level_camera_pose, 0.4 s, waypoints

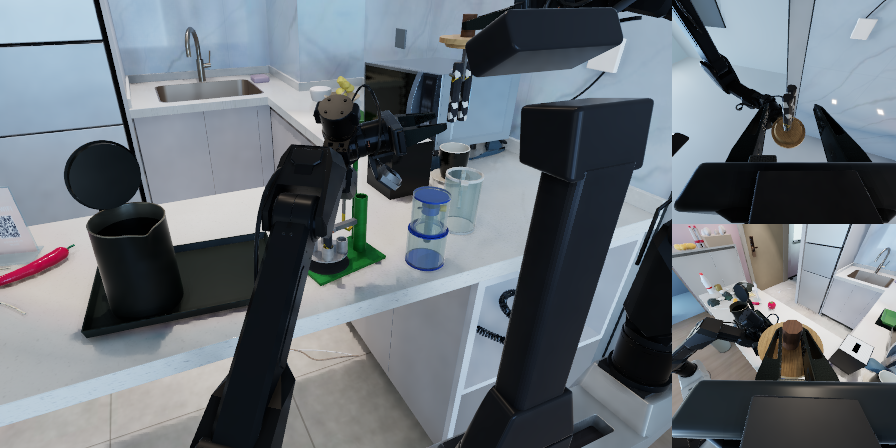R 218 64 773, -91 19 36, 37 1 93, 22. L 177 223 768, 97 -21 10, -10 -1 99, 61. Camera 533, 0 49 87, 100 0 0
R555516443409519536537501593022 L544556442597479510490499599061

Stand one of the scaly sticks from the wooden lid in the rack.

R555516443409519536537501593000 L545557442597479509491500600060
